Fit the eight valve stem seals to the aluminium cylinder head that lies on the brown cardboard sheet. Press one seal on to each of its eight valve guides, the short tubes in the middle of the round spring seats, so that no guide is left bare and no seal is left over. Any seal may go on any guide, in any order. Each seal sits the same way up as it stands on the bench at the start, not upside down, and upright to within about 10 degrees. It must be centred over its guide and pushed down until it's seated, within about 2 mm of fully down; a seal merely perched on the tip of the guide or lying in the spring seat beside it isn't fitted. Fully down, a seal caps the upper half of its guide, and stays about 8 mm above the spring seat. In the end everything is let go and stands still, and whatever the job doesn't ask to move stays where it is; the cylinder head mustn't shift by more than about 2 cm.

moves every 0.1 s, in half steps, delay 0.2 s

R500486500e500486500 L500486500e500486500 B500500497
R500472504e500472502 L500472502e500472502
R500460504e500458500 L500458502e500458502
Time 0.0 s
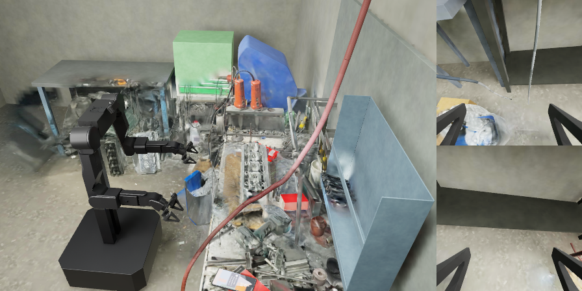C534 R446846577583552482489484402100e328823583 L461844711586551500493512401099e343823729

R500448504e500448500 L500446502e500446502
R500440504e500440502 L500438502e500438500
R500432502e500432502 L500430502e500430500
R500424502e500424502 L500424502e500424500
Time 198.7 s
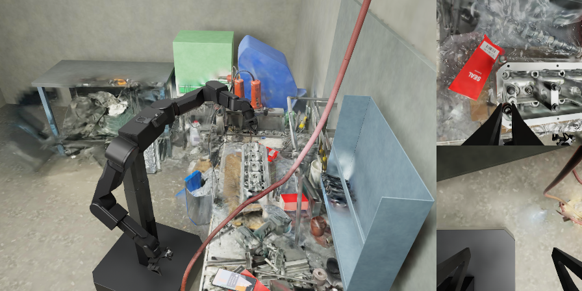C534 R428889522541590484464500407100e346803548 L552750642539590479492480402011e489707711

L494504440500496500500
L491504420
L488504436
L491504443
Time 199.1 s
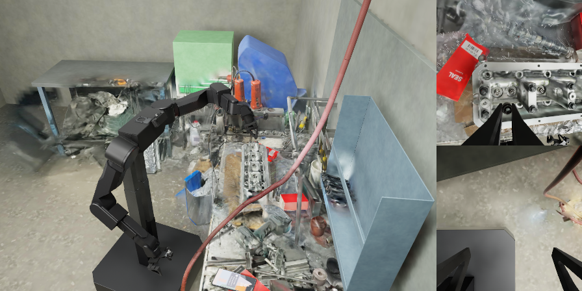C534 R428889522541590484464500407100e346803548 L551749630539590479493481402011e495707703

L495504442
L492504417
L494504438e529514448
L497506448e525514452
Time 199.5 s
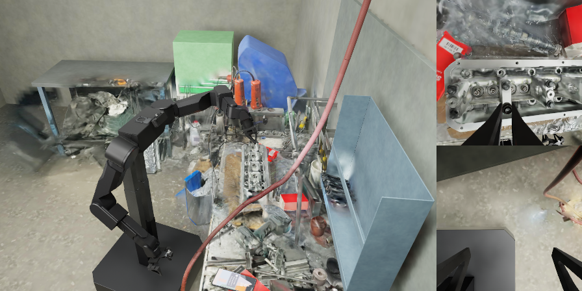C534 R428889522541590484464500407100e346803548 L548749617539589479491481402011e501707693

L501506446
L496504422
L496502439
L500506449
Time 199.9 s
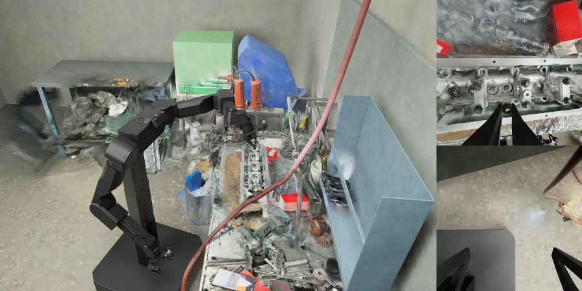C534 R428889522541590484464500407100e346803548 L547749605539590479491481402011e506708683

L501508446501494502500
L498510432
L494530429
L503550447
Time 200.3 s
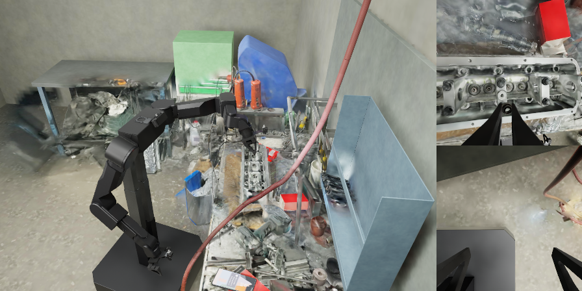C534 R428889522541590484464500407100e346803548 L546749594539590479491481402011e510709672

L505546473500494504500
L504550483
L510552488
L506570487
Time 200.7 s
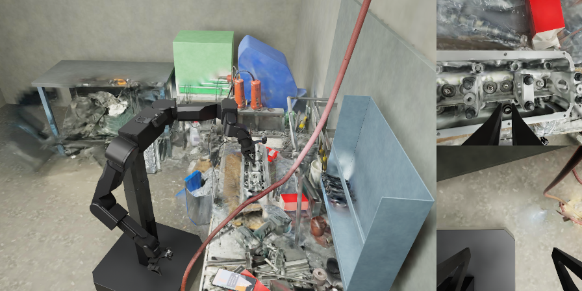C534 R428889522541590484464500407100e346803548 L544757584538590479490481402011e512714662

L500548489
L503532490
L508526493
L505538492
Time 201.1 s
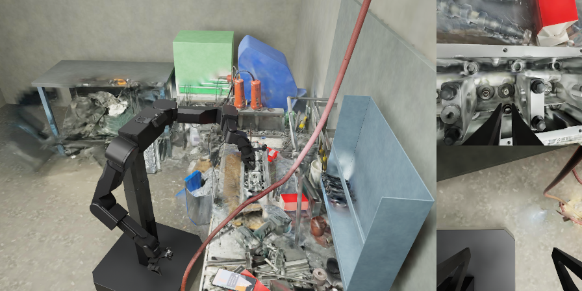C534 R428889522541590484464500407100e346803548 L545766583538590479492481402011e513722660

L502538493
L504520494
L505514496
L505516496
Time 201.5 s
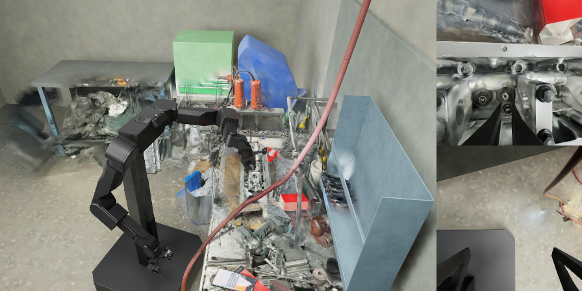C534 R428889522541590484464500407100e346803548 L545771582538590479492481402011e513726659

L502522495
L502518495
L505516496
L506516498
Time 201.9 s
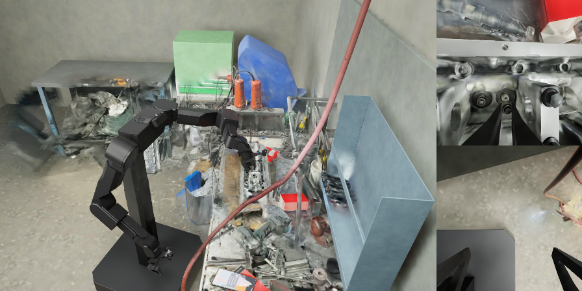C534 R428889522541590484464500407100e346803548 L545774582538590479492481402011e513728659

L504518499
L503512497
L506506498
L505504496
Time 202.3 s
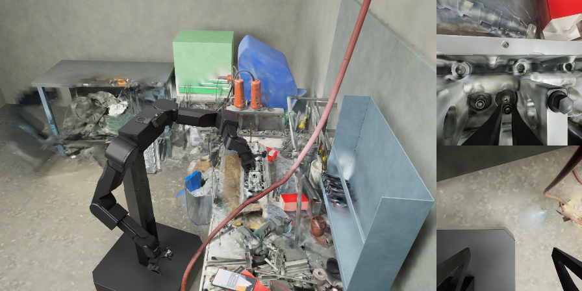C534 R428889522541590484464500407100e346803548 L545776582538590479492481402011e513730659

L503504497
L503504497
L501504497
hold
hold
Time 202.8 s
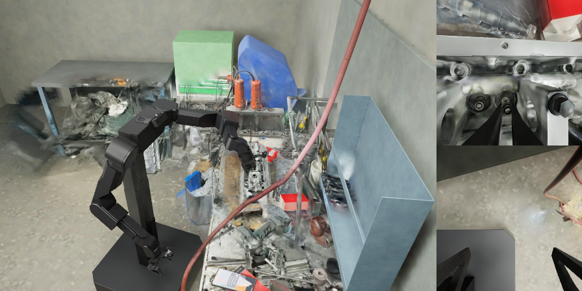C534 R428889522541590484464500407100e346803548 L545776581538590479492480402011e513730659

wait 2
L503502501
L504504500
L503506501
L501506502
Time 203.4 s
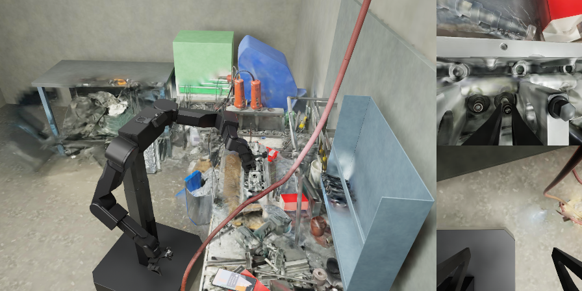C534 R428889522541590484464500407100e346803548 L546777581538590479492480402011e513731659

L498508501
L498508501
L498506501
L498504501
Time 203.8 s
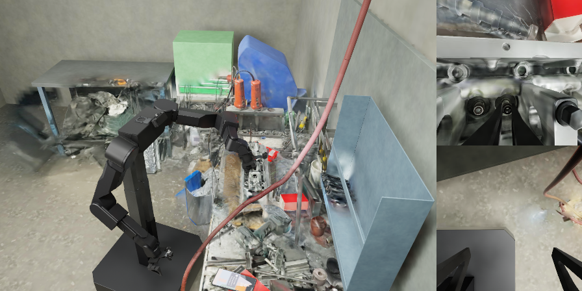C534 R428889522541590484464500407100e346803548 L546778582538590479492480402011e512732659

L500504500
L500508500
L500506500
hold
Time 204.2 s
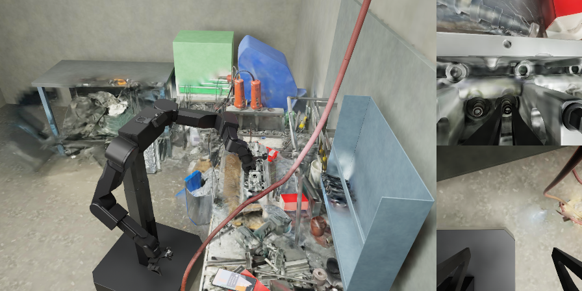C534 R428889522541590484464500407100e346803548 L546779581538590479492480402011e512732659

hold
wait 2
L498500501501500502514
L498498501
L501492502
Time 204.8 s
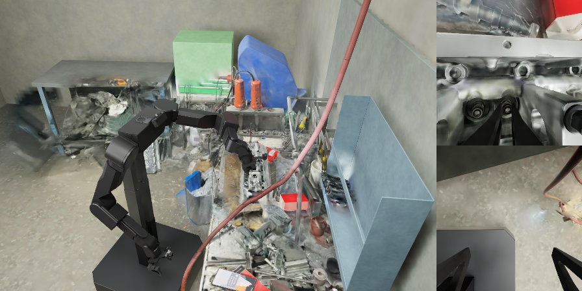C534 R428889522541590484464500407100e346803548 L546779581538590479492480402012e512733659

L500484500500500500496
L501474502500500500495
L500466504
L505458509
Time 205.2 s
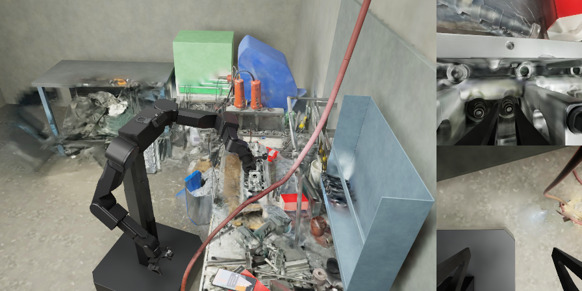C534 R428889522541590484464500407100e346803548 L546779582538590479493480402017e512732659

L505456513
L502466510
L504476511
L504484511
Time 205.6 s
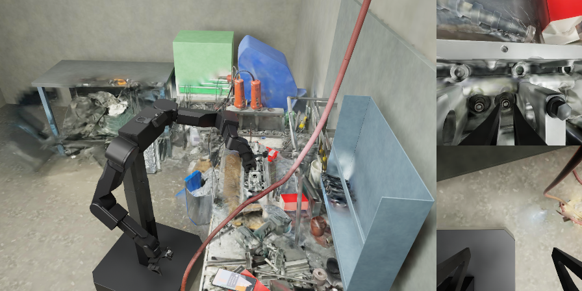C534 R428889522541590484464500407100e346803548 L546775581537590478492480402015e513730659

L502486512
L502486512
L502486512
L505486507
L501492502
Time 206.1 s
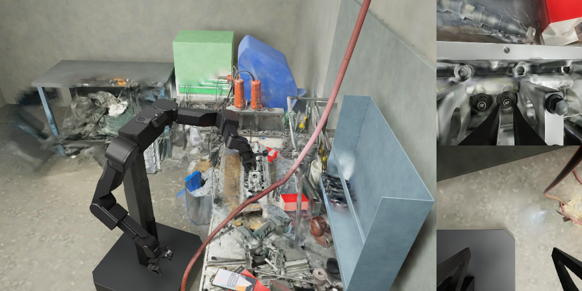C534 R428889522541590484464500407100e346803548 L546774582538590479492480402015e513729660

hold
hold
hold
hold
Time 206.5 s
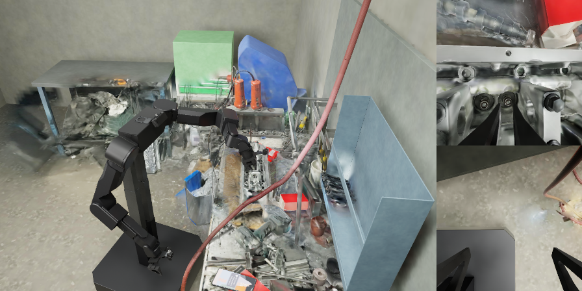C534 R428889522541590484464500407100e346803548 L546773583538590479492480402015e513727660

L501486504501500497509
L500474504500500500509
L500444504499502498506
L500424506
L500410511
L499408513
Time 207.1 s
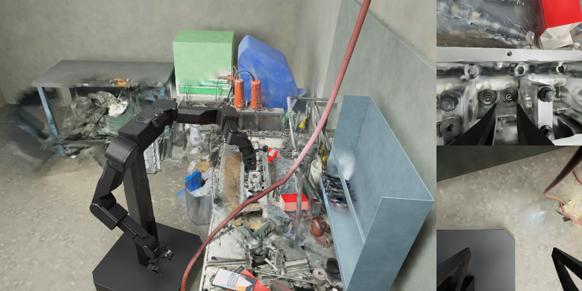C534 R428889522541590484464500407100e346803548 L546767584538590479492481402022e513722661

L502432538500496500500
L506454560
L505484547
L506496549503494501500
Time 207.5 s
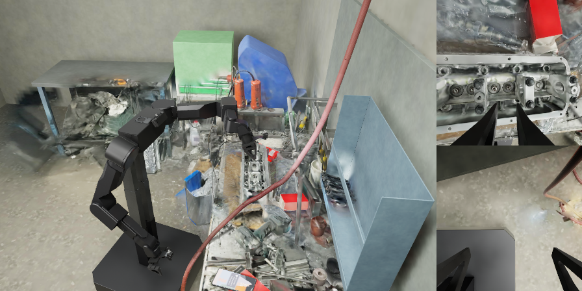C534 R428889522541590484464500407100e346803548 L546751589538590479493480402022e511710665

L502500551503492503500
L505498569503488503500
L509496552501490502500
L505498547501490504500
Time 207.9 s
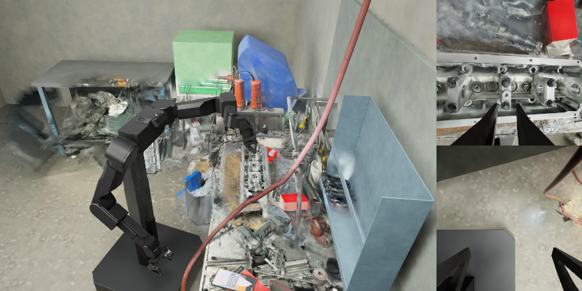C534 R428889522541590484464500407100e346803548 L547750600538591483498482402022e509708674

L504498554503486507500
L508496572505480507500
L511496556503484503500
L509498550503484503500
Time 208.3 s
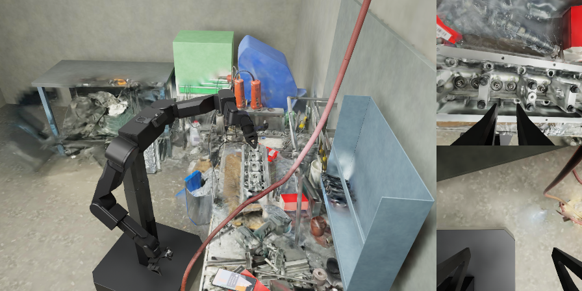C534 R428889522541590484464500407100e346803548 L548750612535593488508484402022e507706681

L508500559503478507500
L510498571503476507500
L515496580505472507500
L520492580507470506500
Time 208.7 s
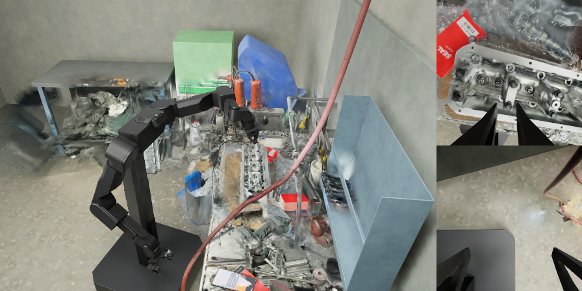C534 R428889522541590484464500407100e346803548 L548751623531595494521487403022e504703686

L531480580508472499500
L522490579504472505500
L514504582505472509500
L518466581507472506500
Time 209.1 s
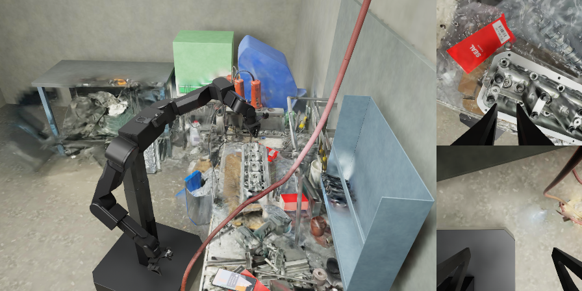C534 R428889522541590484464500407100e346803548 L550750637526597502538492408022e499693691

L514494548503482501500
Re498504501 L524510546504482499500
R507506497e502506499 L521546556505478507500e505526507
R496522500 L518554575505472513500
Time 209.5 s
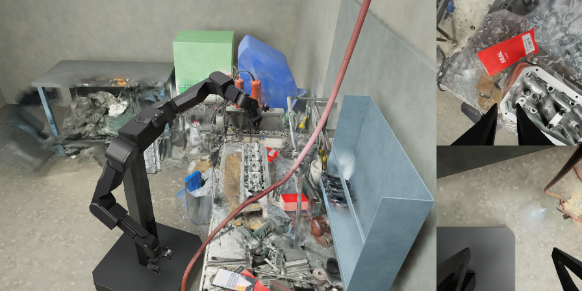C534 R428887523540590485465500406100e345803548 L551746650522597508551496414022e495687694

R496510500 L525538572505470509500
R500506500 L533540564505472507500
R500504500 L534548560505472509500
R500504500 L534556556506472511500
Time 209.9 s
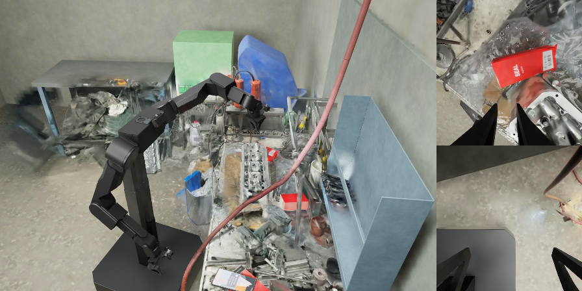C534 R428888523541590484464500407100e345803548 L555753662514598514564502423022e495690695

L537556552508474510500
L540554544507476508500e534546466
L538556543507478508500e533556468
L527568537502478510500
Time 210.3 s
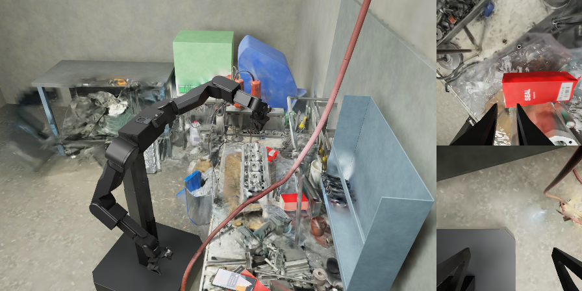C534 R428888523541590484464500407100e345803548 L561762673505598520577509437022e499694691

L531566542505480507500
L525542527503486503500
L514550527503490503500
L513562527503492503500
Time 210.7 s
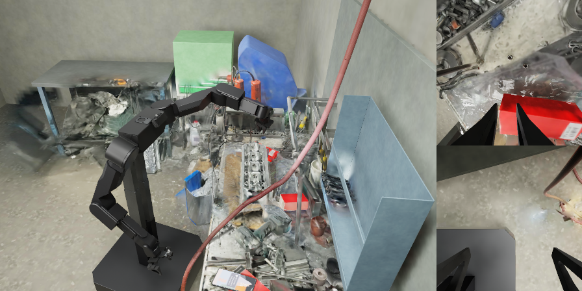C534 R428888523541590484464500407100e345803548 L566773681496598521584514448022e504703686

L511580530504490505500
L508556516503494503500e513556484
L508546510e508550493
L505550502496498501500
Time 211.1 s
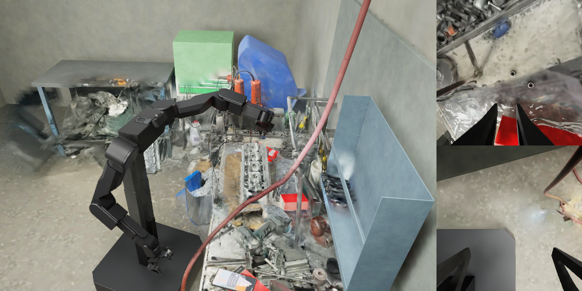C534 R428888523541590484464500407100e345803548 L568783688493597524587518454022e506710684

L501554515
L502544512
L503536503
L504532500
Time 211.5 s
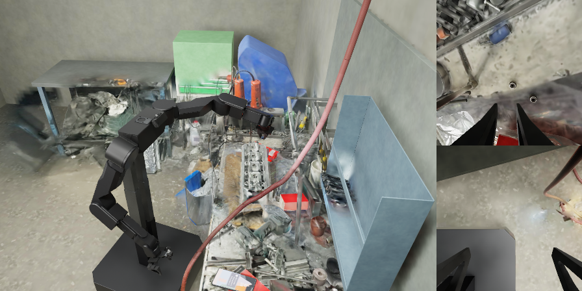C534 R428888523541590484464500407100e345803548 L568790691492597524588518455022e507717683

L502530499
L501528497
L500524496
L500524496
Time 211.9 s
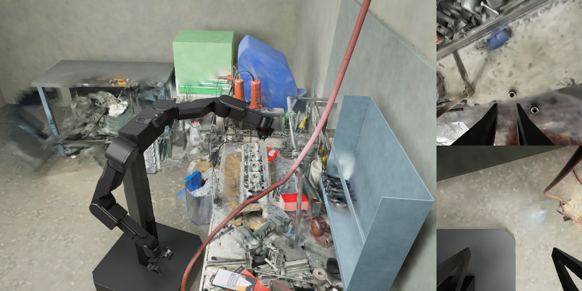C534 R428888523541590484464500407100e345803548 L569793693492597524588518455022e507719683

L502526495
L502528495
L500524494
L500516494
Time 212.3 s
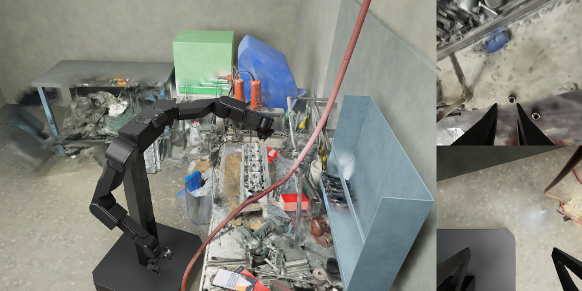C534 R428888523541590484464500407100e345803548 L569796694492597524588518455022e508721683

L501512491
L501512491
L501514491
L501514491
L500512494
